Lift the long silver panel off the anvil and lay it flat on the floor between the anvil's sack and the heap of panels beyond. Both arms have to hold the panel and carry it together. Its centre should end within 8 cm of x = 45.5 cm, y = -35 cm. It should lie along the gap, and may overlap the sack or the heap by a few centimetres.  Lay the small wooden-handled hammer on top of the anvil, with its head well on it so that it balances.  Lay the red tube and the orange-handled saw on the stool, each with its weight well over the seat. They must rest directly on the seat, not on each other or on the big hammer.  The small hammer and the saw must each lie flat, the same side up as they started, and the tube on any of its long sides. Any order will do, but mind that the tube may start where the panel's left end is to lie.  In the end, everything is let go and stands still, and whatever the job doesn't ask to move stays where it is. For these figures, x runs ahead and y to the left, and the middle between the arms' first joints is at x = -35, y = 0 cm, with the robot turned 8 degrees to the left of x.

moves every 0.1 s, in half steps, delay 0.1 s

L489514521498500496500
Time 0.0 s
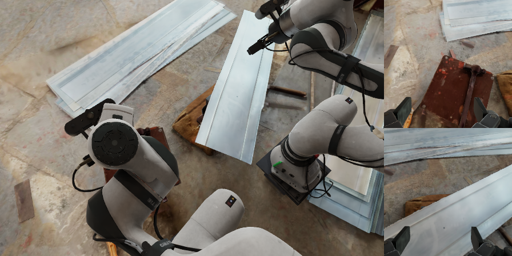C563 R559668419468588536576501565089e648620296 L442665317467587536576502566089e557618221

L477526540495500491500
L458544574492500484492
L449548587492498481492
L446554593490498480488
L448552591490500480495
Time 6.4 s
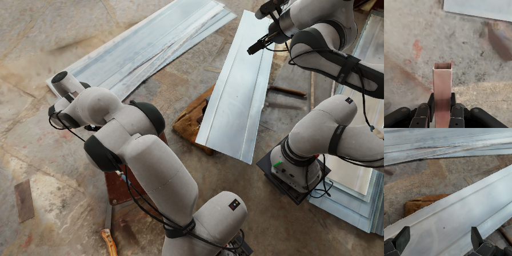C563 R559668419468588536576501565089e648620296 L395766383518598490547500588025e459644316

L524382453498504493490
L541412418497506490490
L550436395499508489490
L561466378497506490490
L560480380499504494490
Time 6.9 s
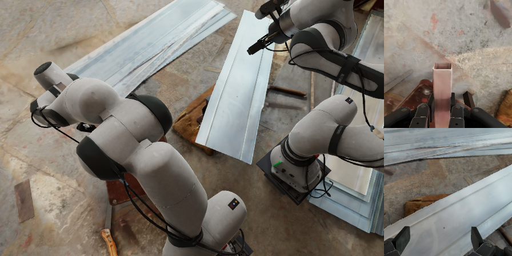C563 R559668419468588536576501565089e648620296 L403741365524596487551499586025e467621304

L564490380
L565494379503498502490
L563498379505494506490
L563502379507494510490
L564506380506492512490
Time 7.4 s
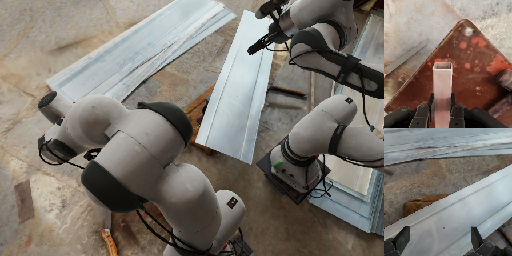C563 R559668419468588536576501565089e648620296 L419739334524596488550498587025e480603287

L564510380506490512490
L548532408504494511490
L532554439502496507490
L513562477
L501552496
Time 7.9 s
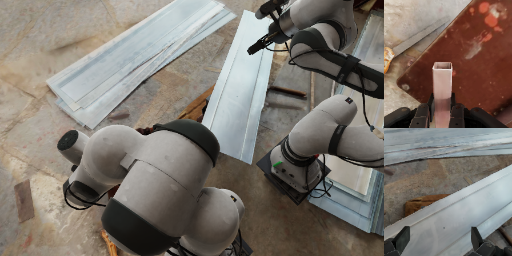C563 R559668419468588536576501565089e648620296 L431747311517598493544499590025e491595274

L495526504
L500516503
L500506503502500501524
L500504503502500501524
L502502501500500500524
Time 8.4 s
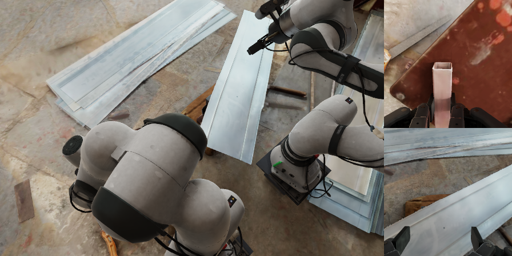C563 R559668419468588536576501565089e648620296 L430753310516598493544499590028e486597278

L503502500500500500516
L503502500500500500507
hold
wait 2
R519510525490508497500 L499480502
R536522548478516496500 L495460504
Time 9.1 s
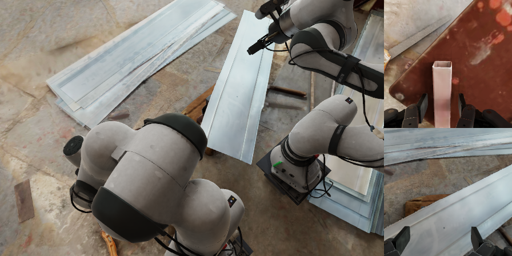C563 R560669419469588535577502563089e645616300 L431752311516598493544499590049e488596276

R561532582468522493491 L500430507501500496500
R568534595460526492491 L507420508502500494500
R573536599458528493488 L537438518507498488507
R570536599458528493495 L563460526509496482507
R568540598459526494491 L580476534511496479511
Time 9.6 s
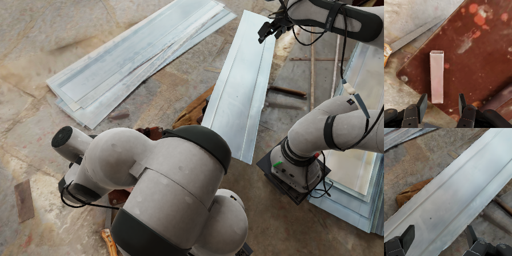C563 R576678440480597512590514541076e631600320 L435737314522598497543494590053e496593269

R571542598460528497495 L574474534512496481505
R567552597464528505490 L575472530512496481510
R565560593469528511500 L577474531512496481505
R561574588477528520493 L576476533513494480511
R558578585482528524500 L576474533513494480506
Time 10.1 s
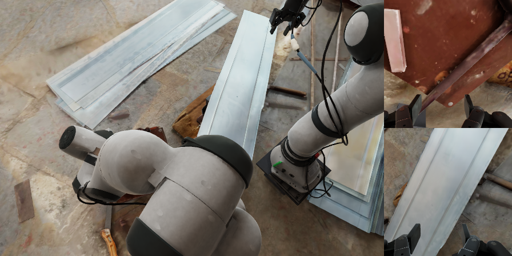C563 R594693464476596486596525509064e611594359 L454731322539592507536478591066e503592265

R551588577488530531500 L577474531512496481510
R548594575492530537500 L577474534512498481500
R544598567500530540500 L577476534512498481510
R541598562504528541500 L575476530512498481506
R531596554508528542500 L576476529511500483508
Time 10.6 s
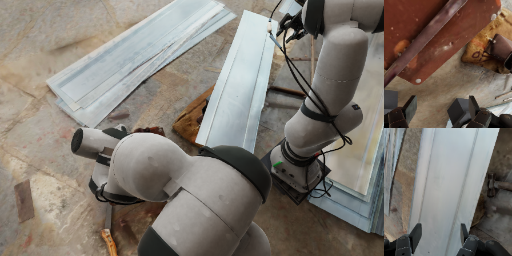C563 R609721483441581492580556479061e604610393 L476725331555582518527462588082e508591260

R529594550510526543500 L578476530509500485500
R529596548513526543500 L578478530511502486507
R527596546514526541500 L578480527510504487500
R527596546514528541500 L580482524509508489500
R529592545513528543500 L580484524509510492500
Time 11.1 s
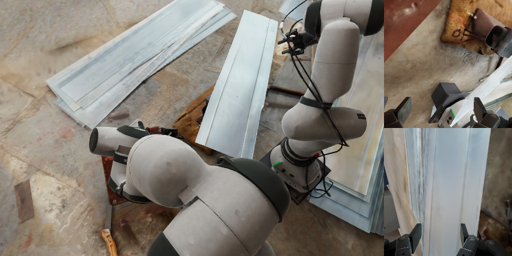C563 R616744493418556514550581470061e616630410 L494720337564573522524453585089e512591257

R530592546514526544500 L581484522509514492500
R531594544515526542500 L581486519508514493500
R525578540512522534500 L566488516506512495500
R518558532509516525500 L551492512505508496500
R507522520504506511500 L524496505
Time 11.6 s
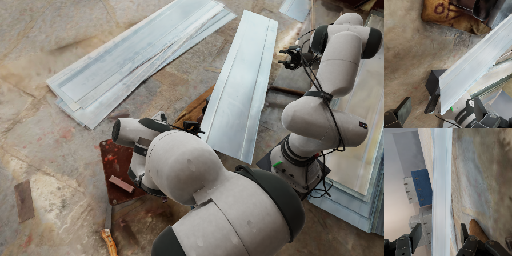C563 R624767503411522539512595472061e635658417 L513717342571568519531446579089e515592255

R501504511 L508498503
R498494503
hold
hold
hold
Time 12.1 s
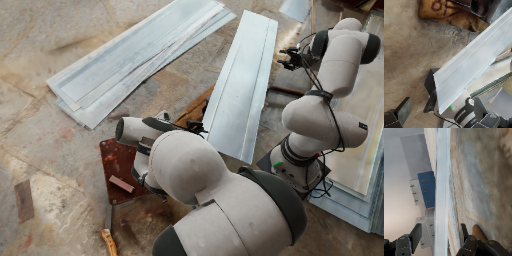C563 R624768505411519541508596473061e637664417 L515717342571568519531446578089e515592255

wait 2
R486508505 L512512501
R471516511 L522524504
R459518517500500500490 L531538506
R459516521500502500490 L531538509
R467508520500502500485 L530534510
R468508518500502500491 L528530509
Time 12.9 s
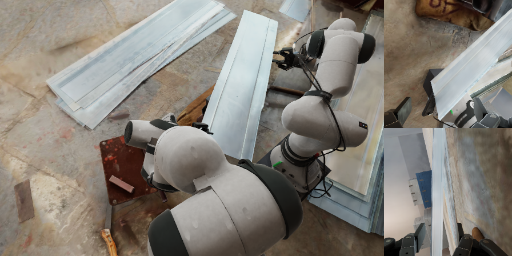C563 R616771508411519540509596473049e634665418 L521723344572567519531445578089e514591258

R473506515500500500488 L524526508
R477506513500500500494 L519522505
R488504509500500500460 L510514503499500502460
R496502505502502501464 L504508501499500502460
R500500503502502501469 L502502501500500500460
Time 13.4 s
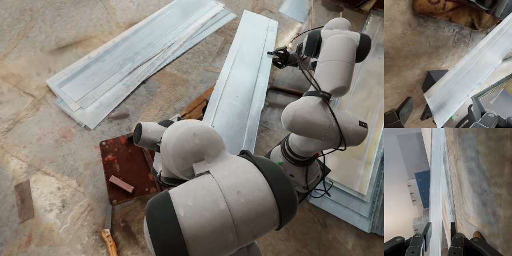C563 R611772510411520540509596473026e632665419 L525727345571567519531446578081e512591263

R502500501502502501479 L502502501500500500460
R502500501499500502490 L502502501500500500460
R500504500500500500492 L502502501500500500460
R500504500500500500492 L502502501500500500460
R500504500500500500492 L501504498500500500462
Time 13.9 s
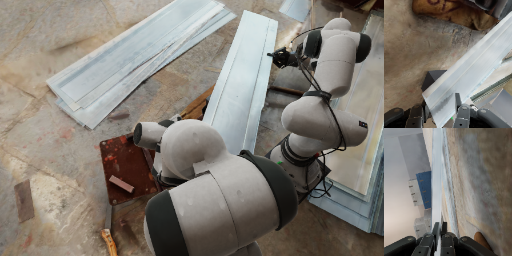C563 R611772510411519541508596473008e632666419 L525727345571567519531445578034e512591263

L500502500500500500472
L500502500499500502472
L500502500499500502472
L500502500
R500482503 L497496500498500496490
R499462504501500498492 L492488501497500490490
R497430508504502498492 L486476502497498485490
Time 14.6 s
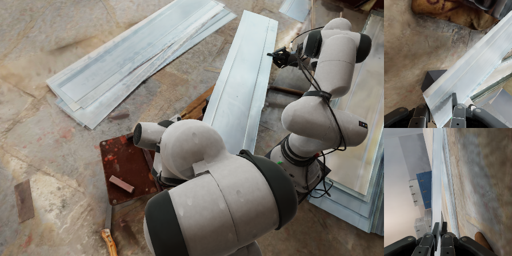C563 R611770511411519541508596473007e632663419 L525726345573565520529444578029e511591263

R494414508504502498494 L482472501497498485490
R494408508506502499495 L483470499498498483490
R490402510 L483474499498500483490
R491416508503502502500 L486480499497500485490
R492430507503502502496 L490486500496500489490
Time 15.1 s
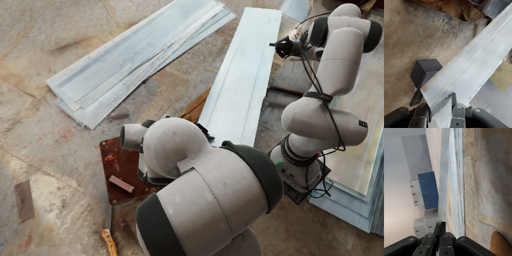C563 R609753513412521542511596476004e630649417 L521719346581554521519441579028e509592265

R495458504 L498496496496502495490
R498474503504502505496
R498482503 L502504497
R496480505504500505496 L502502497
R496478505504500505496 L504502498
